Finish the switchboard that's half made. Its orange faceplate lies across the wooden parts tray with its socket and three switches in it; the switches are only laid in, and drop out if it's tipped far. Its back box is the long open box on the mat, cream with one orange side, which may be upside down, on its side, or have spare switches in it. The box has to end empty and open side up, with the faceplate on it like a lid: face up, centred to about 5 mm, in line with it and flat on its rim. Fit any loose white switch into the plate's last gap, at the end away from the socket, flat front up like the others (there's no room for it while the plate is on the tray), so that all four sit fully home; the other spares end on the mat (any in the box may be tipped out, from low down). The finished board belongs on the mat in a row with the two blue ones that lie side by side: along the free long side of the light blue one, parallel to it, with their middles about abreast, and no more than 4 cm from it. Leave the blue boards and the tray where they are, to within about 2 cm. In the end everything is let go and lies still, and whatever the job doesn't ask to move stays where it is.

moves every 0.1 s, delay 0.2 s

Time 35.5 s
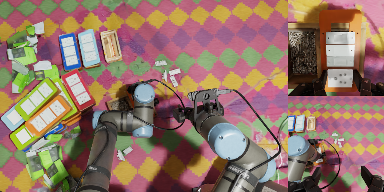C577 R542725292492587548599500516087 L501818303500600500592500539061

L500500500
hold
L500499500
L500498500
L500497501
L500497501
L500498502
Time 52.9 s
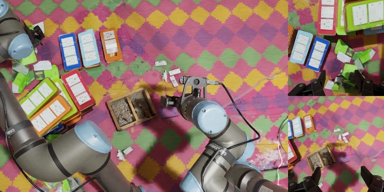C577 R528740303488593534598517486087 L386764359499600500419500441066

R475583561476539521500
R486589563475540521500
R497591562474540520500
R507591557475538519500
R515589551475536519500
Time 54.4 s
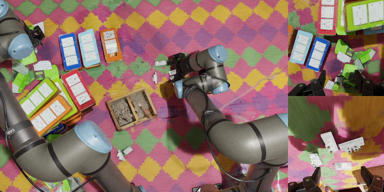C577 R531819350443582499503500400087 L386764359499600500419500441066

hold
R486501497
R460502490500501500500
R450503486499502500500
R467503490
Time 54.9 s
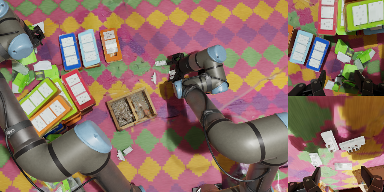C577 R526819349443582499502501400087 L386764359499600500419500441066

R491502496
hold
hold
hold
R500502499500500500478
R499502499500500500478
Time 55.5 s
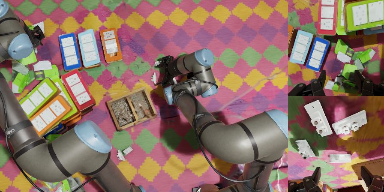C577 R517820347443582499501500400087 L386764359499600500419500441066

R499503500500500500479
R499503499500500500493
R499503500
R498502500
R498503500
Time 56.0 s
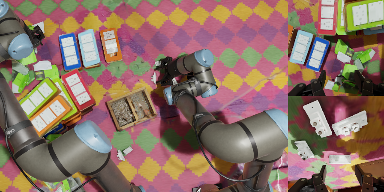C577 R517821347443582500501500400066 L386764359499600500419500441066

R498502500
R498502500
R498502500
R498503500
R499503500
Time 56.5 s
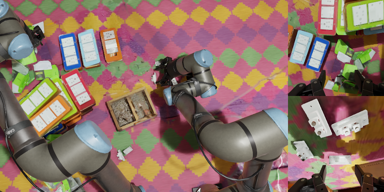C577 R517822347443582499501500400066 L386764359499600500419500441066

R499503500
R499503500
R499503499
R499503499
R500503499
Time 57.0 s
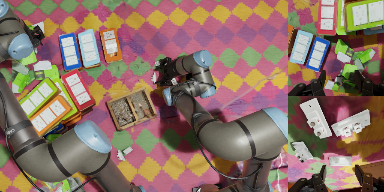C577 R516823347443582500501500400066 L386764359499600500419500441066

R500503500
R500503500
R500504500
R500503500
R500502500
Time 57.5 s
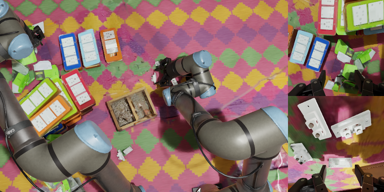C577 R516824347443582499501500400066 L386764359499600500419500441066

R500502500
R500503499
R500503500
R500503499
R500503500
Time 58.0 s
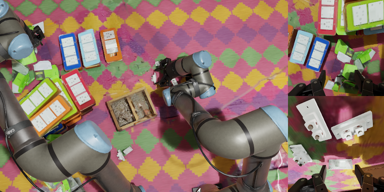C577 R516825347443582499501500400066 L386764359499600500419500441066

R500503500
R500503500
R500502500
R500502500
R500502500
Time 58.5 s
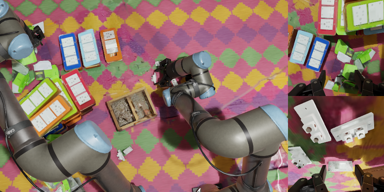C577 R516826347443582499501500400066 L386764359499600500419500441066

R500503500
R500503500
R500502500
R500502500
R500502500
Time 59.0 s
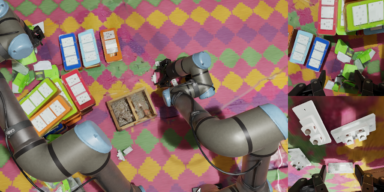C577 R516827347443582499501500400066 L386764359499600500419500441066

R500503500
R500503500
R500502499
hold
hold
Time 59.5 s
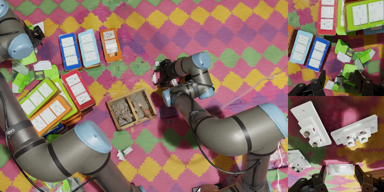C577 R516829347443582499501500400066 L386764359499600500419500441066

hold
hold
R500499500500500500480
R500499500500500500480
R500499500500500500480
R500499500500500500490
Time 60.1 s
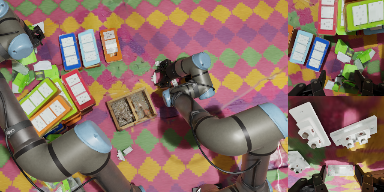C577 R516829346443582499501500400056 L386764359499600500419500441066

R500498500500500500490
R500499500500500500490
R498478502502499499490
R496458504504497498490
R491448509508492496490
R488457512512488495490
